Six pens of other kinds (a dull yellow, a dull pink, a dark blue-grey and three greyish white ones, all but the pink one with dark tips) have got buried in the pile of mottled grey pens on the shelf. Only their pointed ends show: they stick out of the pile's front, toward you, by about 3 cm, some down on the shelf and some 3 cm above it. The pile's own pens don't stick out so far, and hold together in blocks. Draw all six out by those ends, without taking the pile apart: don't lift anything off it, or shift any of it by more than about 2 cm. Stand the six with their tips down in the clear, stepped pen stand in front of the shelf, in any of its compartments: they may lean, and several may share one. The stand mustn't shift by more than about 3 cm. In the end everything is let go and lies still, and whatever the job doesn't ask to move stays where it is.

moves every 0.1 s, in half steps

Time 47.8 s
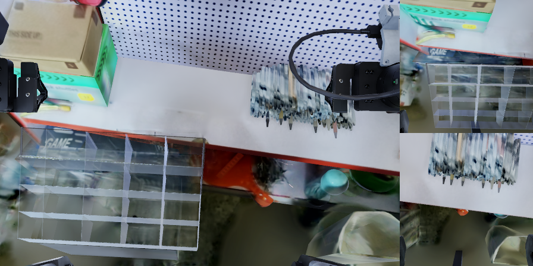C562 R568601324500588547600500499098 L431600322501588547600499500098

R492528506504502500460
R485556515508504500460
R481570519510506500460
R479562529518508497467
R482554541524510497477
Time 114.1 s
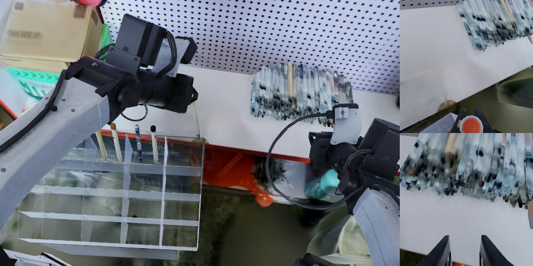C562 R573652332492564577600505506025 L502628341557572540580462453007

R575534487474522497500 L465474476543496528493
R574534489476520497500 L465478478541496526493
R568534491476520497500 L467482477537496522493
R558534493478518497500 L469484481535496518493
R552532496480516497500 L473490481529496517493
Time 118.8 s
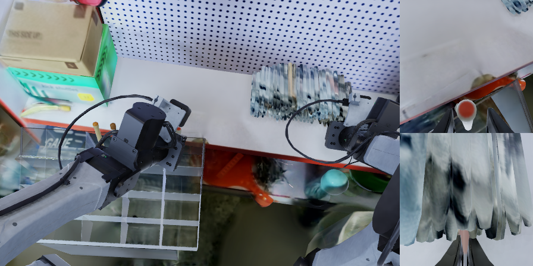C562 R596672346510577563599500485007 L495653331544567560584492447027

R476510413494492506494 L485442483490500494500
R469508395494492506494 L490426490485500487500
R470508417492492504494 L496444494485502487500
R470508421494492504494 L494456492479502485500
R470510417494492504494 L495460488473502483500
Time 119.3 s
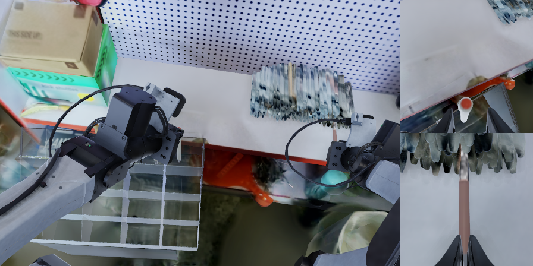C562 R593672333508578562599501486007 L494644330547568556584486447027

R471512429496492504494 L496460492479502485500
R471512429496492504494 L502452500479502481522
R471514427496492504494 L502456500475502479522
R466514417496492506494 L503454514471502477512
R464514418494492506494 L505456522469502475500
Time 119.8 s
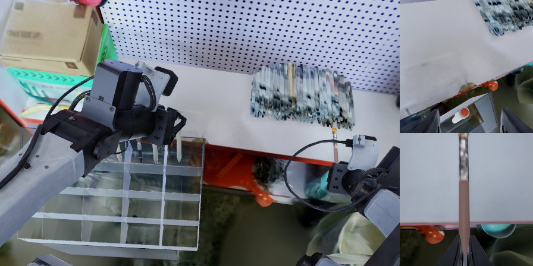C562 R591672319508577563599501485007 L493635334554568549582471450049

R467514427494492506494 L509468524467504475500
R467514433496492506494 L513476523465504474500
R460486452502486508494 L513482519469506475500
R451456470508478510494 L513484517471504477500
R445432484512470509494 L513482515475504479500
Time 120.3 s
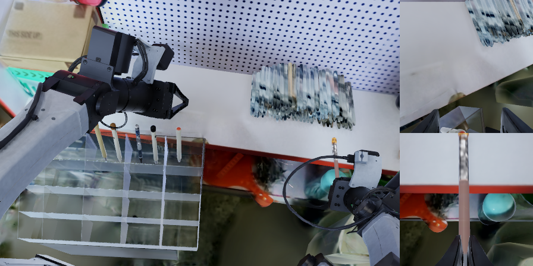C562 R588668310506575565599502489007 L494632342563568538577454456049

R453450490508476510494 L510482508481504483500
R442460503509474512494 L510484510481504483500
R423470514509474512494 L509488512481502483500
R413460524515472511494 L511488520479502481500
R433462521514478509494 L507488514481502485500
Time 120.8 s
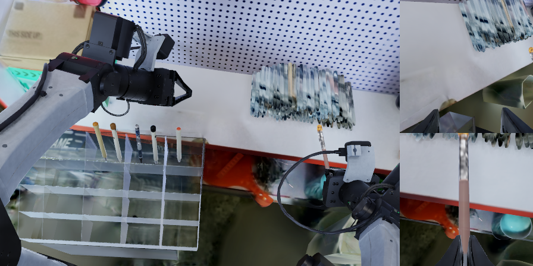C562 R578659313494570571600503505007 L496632346568566532573445459049

R435470523515484511494 L509488514481502485500
R429476529513484511494 L511488516481502483500
R416474538516478509494 L511490520479502481500
R441480529514488507494 L509492514481500485500
R447490528514490505494 L509492512481500485500
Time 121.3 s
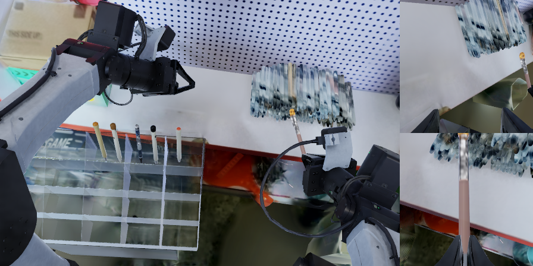C562 R564654320480563575598507520007 L498632351572564526569437464049

R443492533516490505494 L513492513481502483500
R430492539518484505494 L515492519479502481500
R449492532516490503494 L509494514481502483500
R454490536518492503494 L511496512479500483500
R448488540520492503494 L513494511479500483500
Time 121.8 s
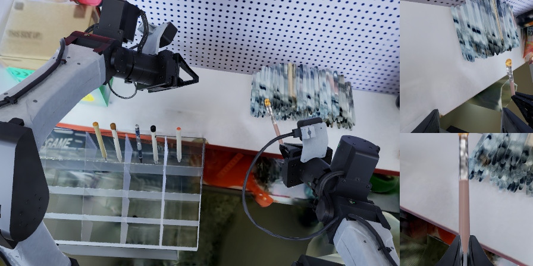C562 R551653326470557577595508532007 L501633355577560522564430469049

R432490547522486503494 L519494517479502481500
R452488538520490503494 L515496511481502485500
R454484542524492503494 L516498507481502483500
R448480544526490503494 L518498505481500483500
R428484547526484503494 L524498509479502481500
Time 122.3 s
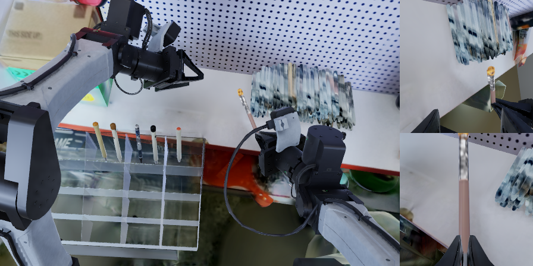C562 R539654333461551577591507542007 L503636358580557517560424475049

R450482538524490503494 L520494509483502483500
R456474542526492505494 L530496507489502486500
R458466544528492505494 L534498502493502488500
R454470542526490505494 L538500504498502490500
R458466540524490503494 L538506500496502492500
